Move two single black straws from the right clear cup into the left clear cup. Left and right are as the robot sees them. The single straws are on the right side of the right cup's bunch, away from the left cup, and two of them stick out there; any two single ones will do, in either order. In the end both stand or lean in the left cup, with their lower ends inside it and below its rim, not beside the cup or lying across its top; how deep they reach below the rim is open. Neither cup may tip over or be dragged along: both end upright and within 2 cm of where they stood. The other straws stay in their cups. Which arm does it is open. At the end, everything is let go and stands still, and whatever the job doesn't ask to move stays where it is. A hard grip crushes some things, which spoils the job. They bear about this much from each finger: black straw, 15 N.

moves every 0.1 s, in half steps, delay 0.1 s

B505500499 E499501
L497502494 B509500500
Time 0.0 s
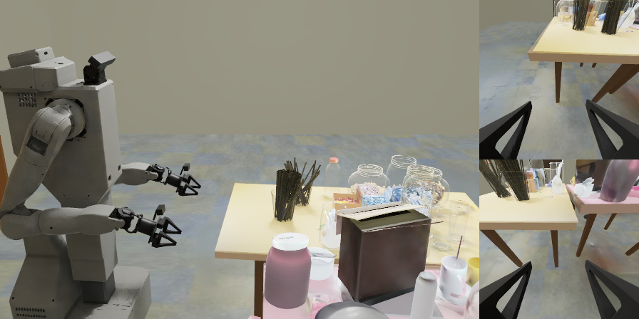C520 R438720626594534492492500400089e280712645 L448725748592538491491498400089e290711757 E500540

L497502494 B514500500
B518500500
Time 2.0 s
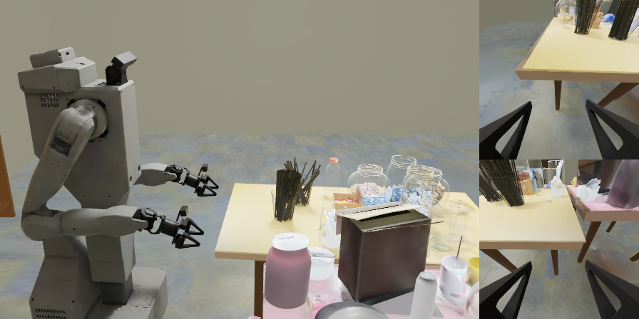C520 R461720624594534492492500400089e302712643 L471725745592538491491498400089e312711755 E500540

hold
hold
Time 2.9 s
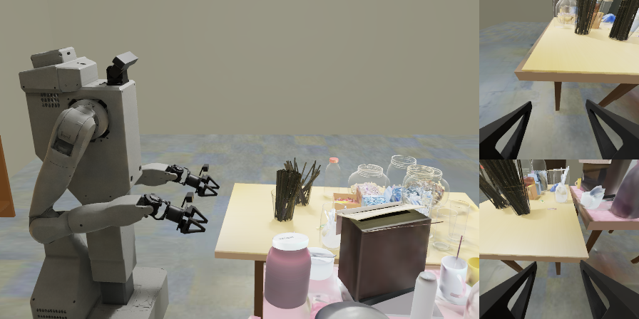C520 R466705629593537496495500400069e312715642 L471725745592538491491498400089e313711755 E500540

R547386536500490500483
R554386539500490500489
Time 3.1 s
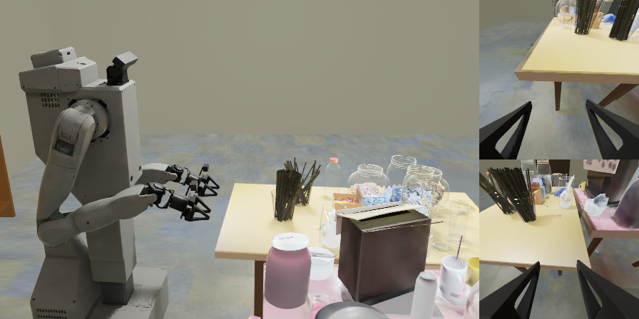C520 R469695632592539499499500400058e320718640 L471725745592538491491498400089e313711755 E500540

R561392549500490500486
R565394548496490500492e664458236
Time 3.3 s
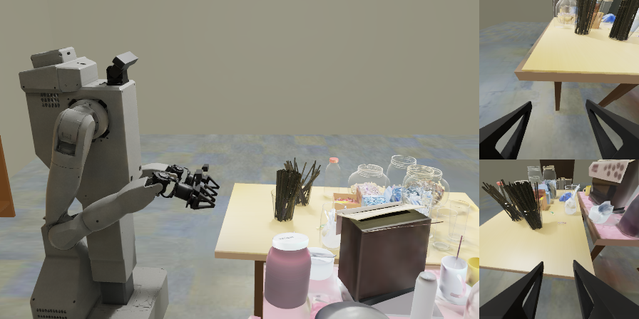C520 R474686637592538503502503400047e330719636 L471725745592538491491498400089e313711755 E500540

R575398553492490505489e696438235
R591388576493486509494e737422257
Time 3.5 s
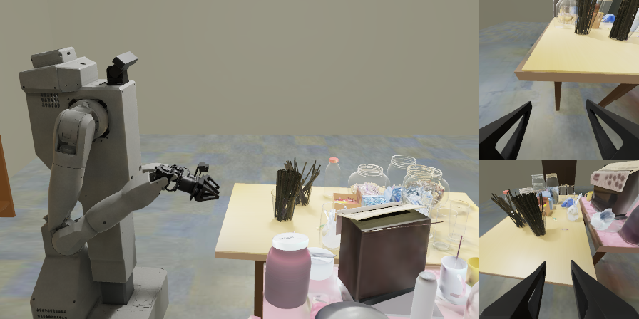C520 R477680639593537504503503400039e337719625 L471725745592538491491498400089e313711755 E500540

R580402563493488507490e714420289
R584410559491490509494e713414326
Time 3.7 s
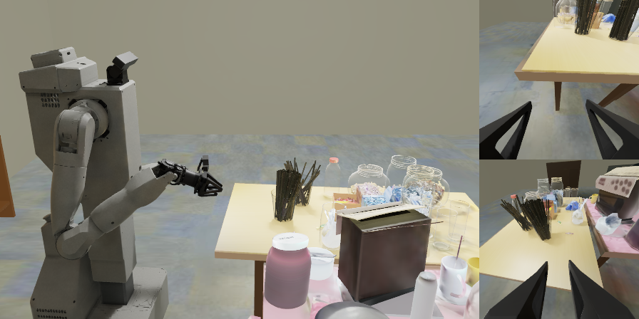C520 R481674644593536508507504400032e345717615 L471725745592538491491498400089e313711755 E500540

R584418561489490509500e710412358
R590418562489492509500e707412389
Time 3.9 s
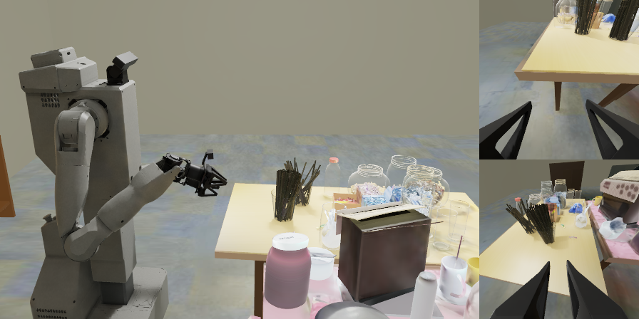C520 R485670648592537510509504401027e355715607 L471725745592538491491498400089e313711755 E500540

R577430551491494507500e676416405
R577432551493494507494e666420428
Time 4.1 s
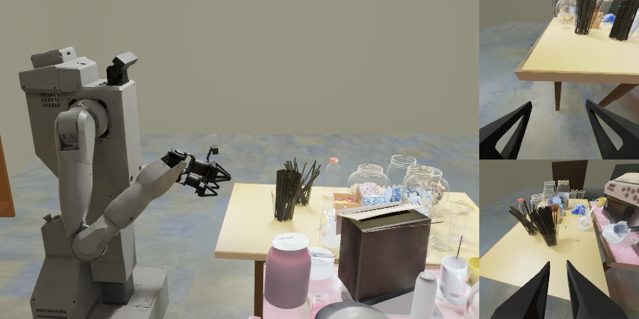C520 R489667652592538512511503401027e364712602 L471725745592538491491498400089e313711755 E500540

R575436547492494505494e652424446
R570440542492496503500e635430459
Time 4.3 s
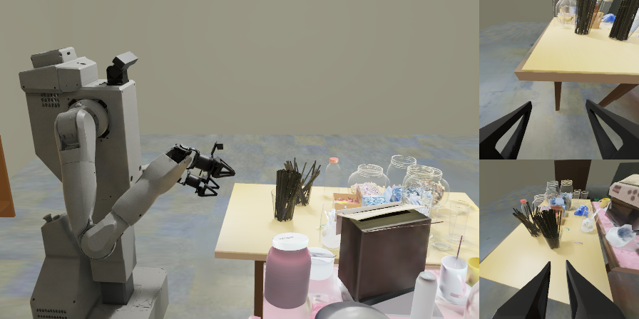C520 R493664655591540513513503401023e373708598 L471725745592538491491498400089e313711755 E500540

R562446536494496503500e615436467
R551454529e594442469
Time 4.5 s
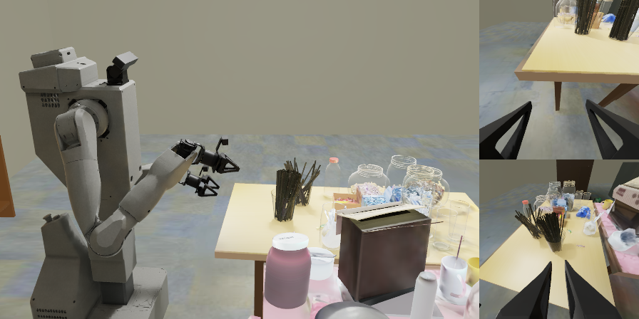C520 R497661659590541514514502401021e382704596 L471725745592538491491498400089e313711755 E500540

R536464515e565448466
R525472506e543458468
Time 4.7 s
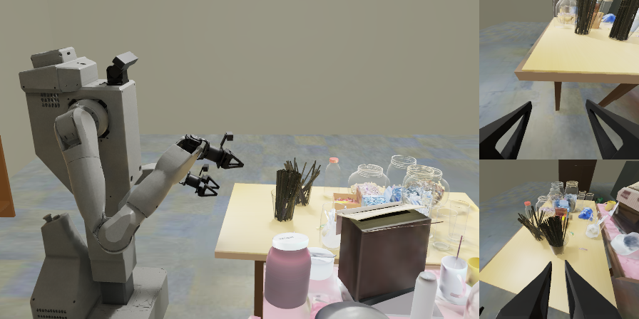C520 R501658662590542515516501401021e389699593 L471725745592538491491498400089e313711755 E500540

R518482498498500498500
R514490503
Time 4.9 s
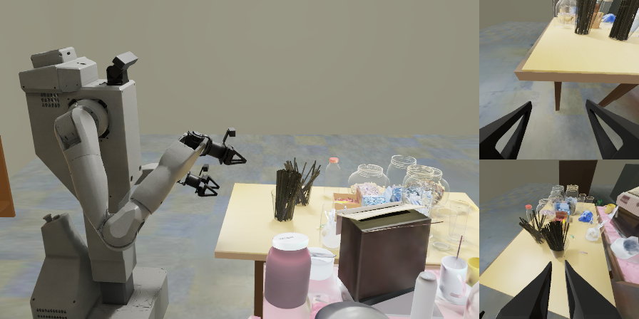C520 R503655662590541514515500401021e393695591 L471725745592538491491498400089e313711755 E500540

R511494509e522470476
R509494513e525460468
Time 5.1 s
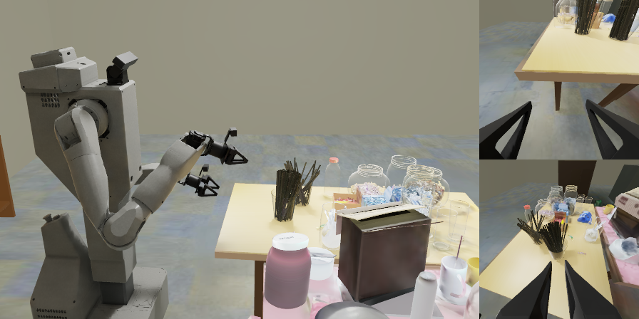C520 R504655663590542514515501401021e395694589 L471725745592538491491498400089e313711755 E500540

R512484503498498498500
R515478485
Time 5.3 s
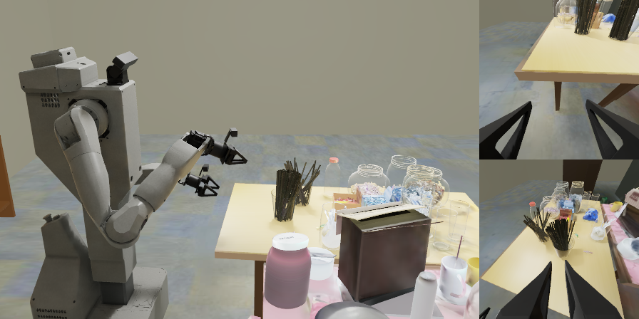C520 R504656666589543517518501402021e397691587 L471725745592538491491498400089e313711755 E500540

R506494495
Re503492492
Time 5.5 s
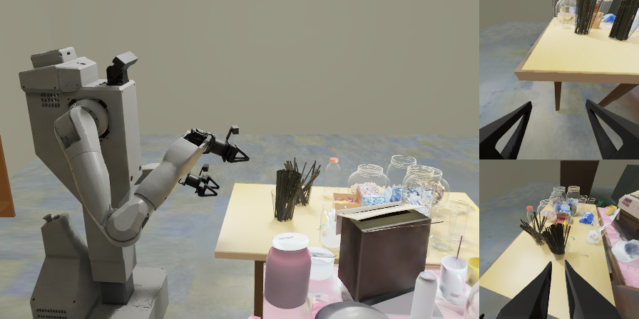C520 R506653664590541515517500401021e398689586 L471725745592538491491498400089e313711755 E500540

hold
hold
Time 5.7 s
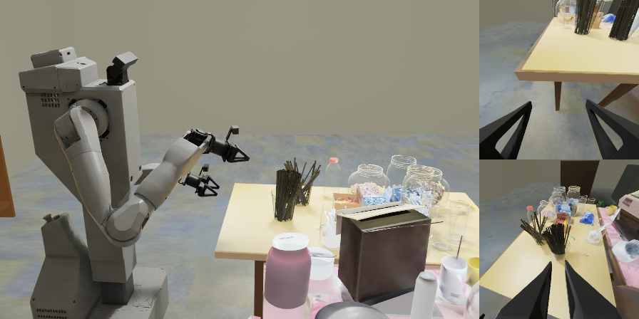C520 R505654665590542516517500401021e398689586 L471725745592538491491498400089e313711755 E500540

R502496496
R502496498
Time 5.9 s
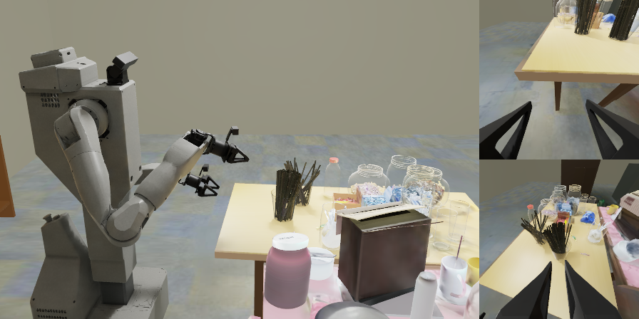C520 R505654665590542516517500402021e398689586 L471725745592538491491498400089e313711755 E500540

hold
hold
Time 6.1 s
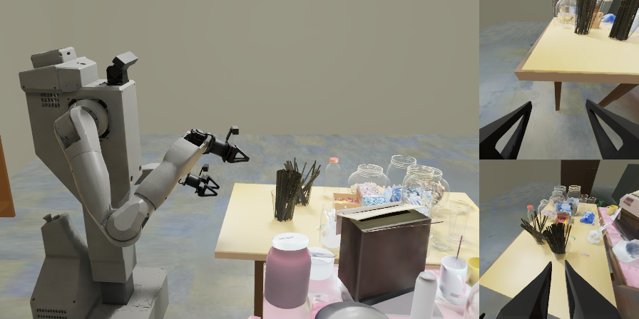C520 R505654665590541516517500401021e398689586 L471725745592538491491498400089e313711755 E500540

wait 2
R524504494503500508500
R547508488503500516500
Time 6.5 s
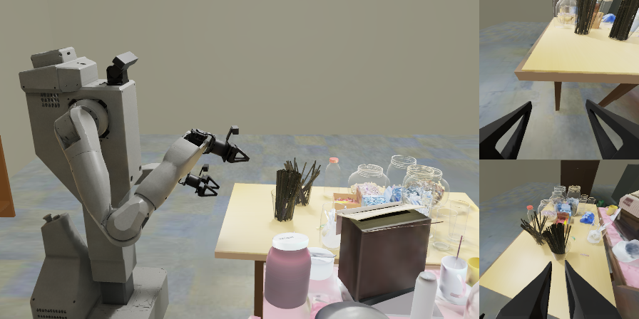C520 R506654665589543516517500401021e399688586 L471725745592538491491498400089e313711755 E500540

R566506480504500520500e551452491
R571500485504500520500e559440486
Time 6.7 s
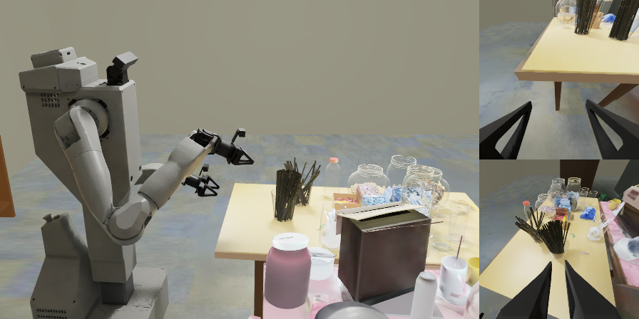C520 R511656663586548516517503401021e402686586 L471725745592538491491498400089e313711755 E500540

R574498479502500520500e559436488
R579494469502502520500
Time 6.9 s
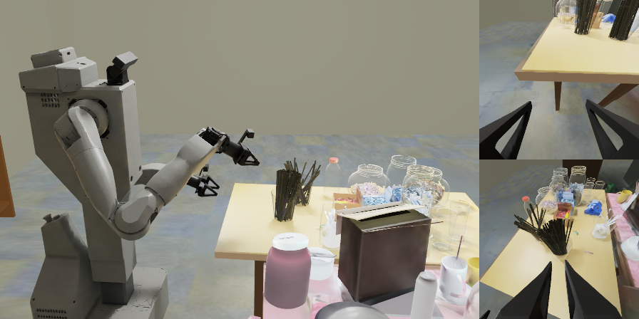C520 R517658663581555518518506402021e407681585 L471725745592538491491498400089e313711755 E500540

R574498475502500520500
R573504483504500522500e553442503
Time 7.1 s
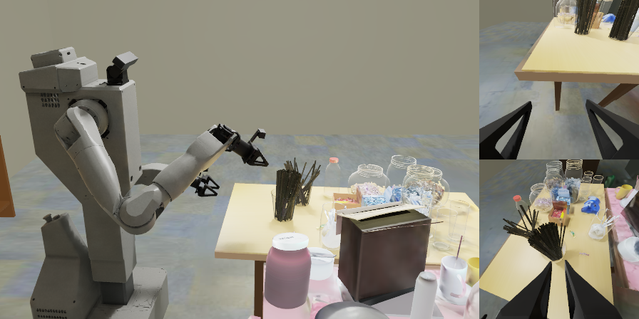C520 R526657658578561517516507402021e413676585 L471725745592538491491498400089e313711755 E500540

R542502500503498514500e537442487
R546506496503498512500e535444491
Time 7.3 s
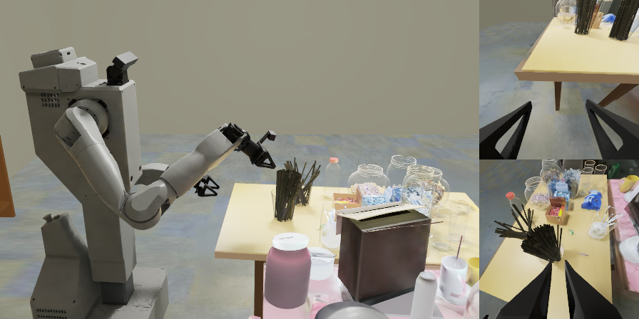C520 R531660658573566518516510402021e417672586 L471725745592538491491498400089e313711755 E500540

R560504480501502512500
R560508480501504512500
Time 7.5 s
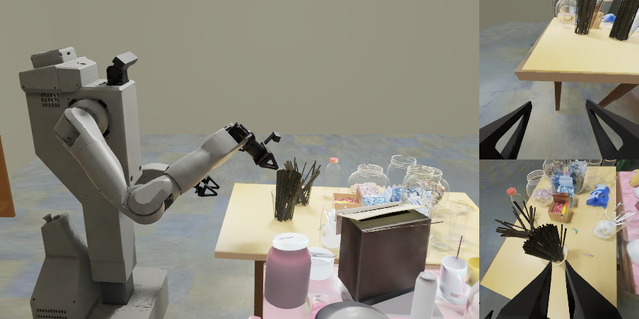C520 R535661658569569520517512402021e420667585 L471725745592538491491498400089e313711755 E500540

R544518502501500508500e528460503
R530526519e520460494
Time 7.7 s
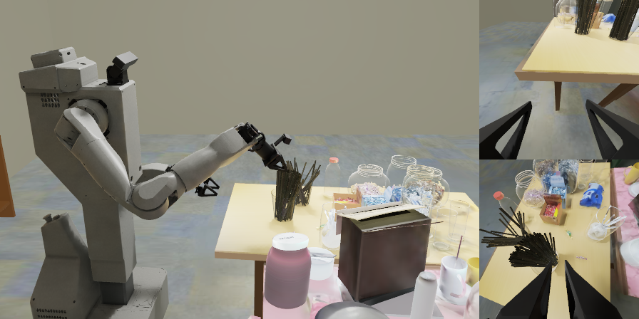C520 R542662653567572518513512402021e423664586 L471725745592538491491498400089e313711755 E500540

R525522512
R528500495
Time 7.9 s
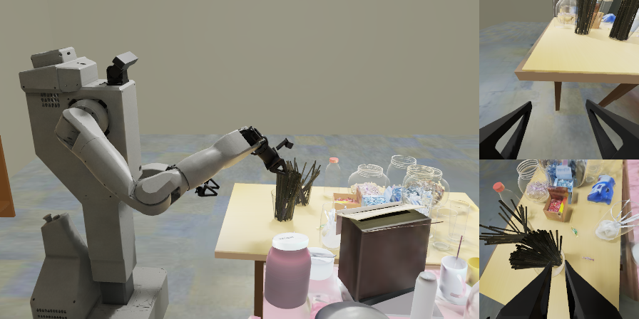C520 R543667658565573521516513402021e425661586 L471725745592538491491498400089e313711755 E500540

R520502498e511466487
R513510507e510458481
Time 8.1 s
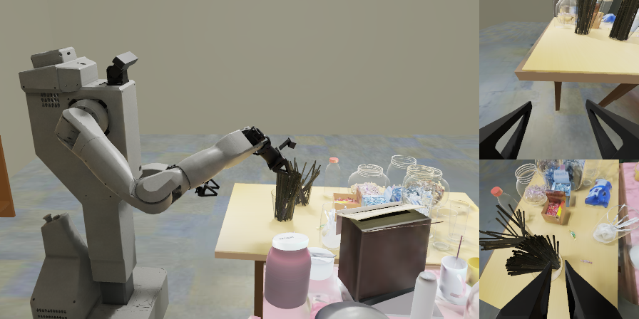C520 R546667657566572519515512402021e426659586 L471725745592538491491498400089e313711755 E500540

R512502503
R517490492
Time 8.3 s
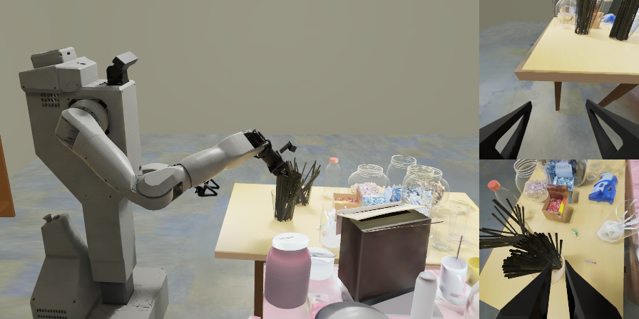C520 R546670659565573520516513402021e427656585 L471725745592538491491498400089e313711755 E500540

R514502499e507466489
R509512507e509460487
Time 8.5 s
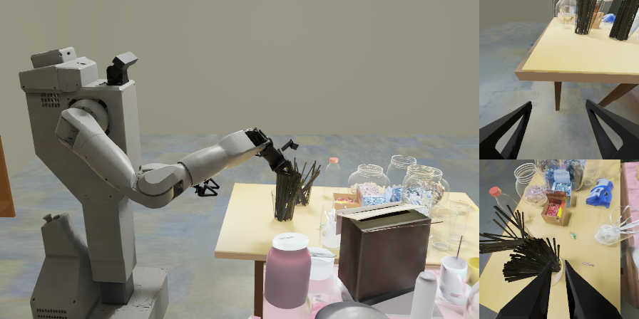C520 R548668658566572520515513402021e427654585 L471725745592538491491498400089e313711755 E500540

R508502503
R514482495
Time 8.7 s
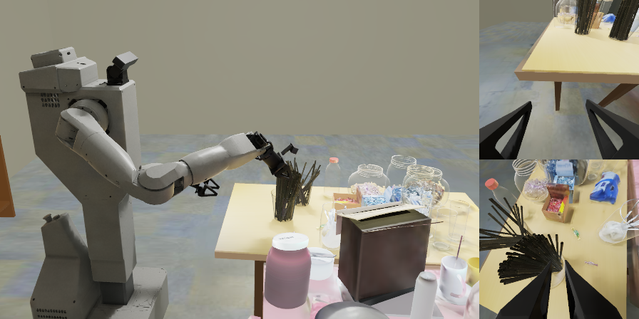C520 R548672659565573520516513402021e428651584 L471725745592538491491498400089e313711755 E500540

R506490497
Re500492496
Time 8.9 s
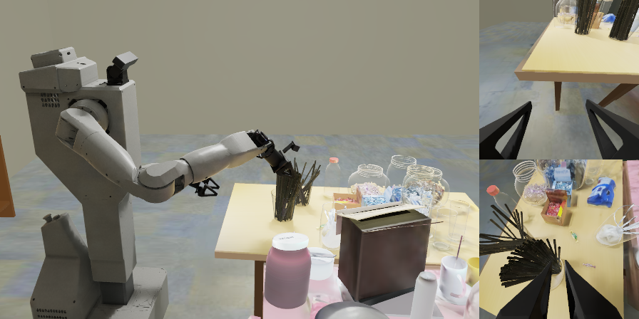C520 R549670659566572520516512402021e429650584 L471725745592538491491498400089e313711755 E500540

Re500492496
hold
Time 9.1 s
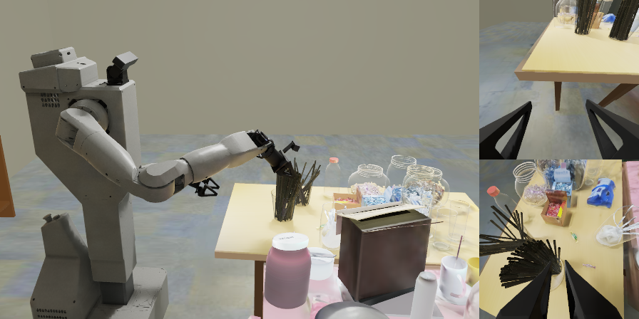C520 R549670659566572519516512402021e429649583 L471725745592538491491498400089e313711755 E500540

R502494502
hold
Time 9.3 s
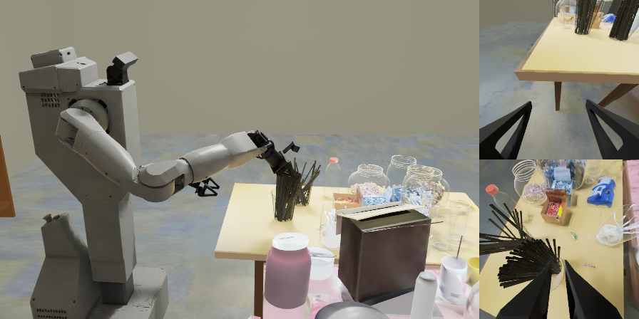C520 R549670658566573519516512402021e429649583 L471725745592538491491498400089e313711755 E500540

hold
hold
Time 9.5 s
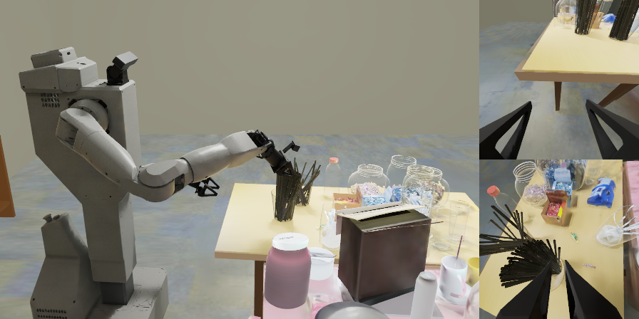C520 R550670659566572520516513402021e429649583 L471725745592538491491498400089e313711755 E500540

hold
R510512503
R519522506
R516520501
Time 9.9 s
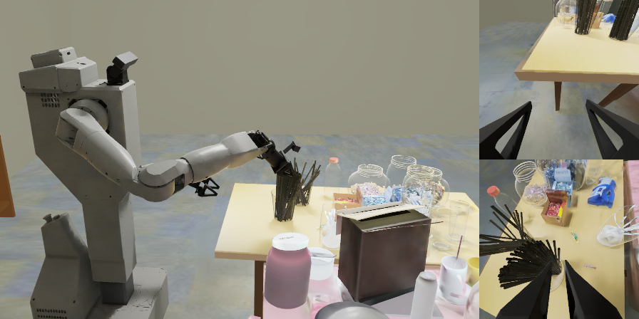C520 R551671658566572520515513402021e429649583 L471725745592538491491498400089e313711755 E500540

R511518513e510478503
R513516509e510472501
